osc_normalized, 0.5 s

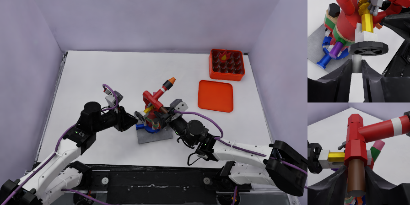R 240 -11 217, 75 67 1, 67 -75 0, 23. L 215 92 189, 50 -81 -30, -65 -59 48, 14. Camera -166 15 965, 51 0 -86, 0 -100 0

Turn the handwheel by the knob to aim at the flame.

[0.000, 0.000, 0.000, 0.000, 0.000, 0.000, 1.00, 0.006, 0.004, 0.001, 0.004, 0.004, 0.017, 1.00]
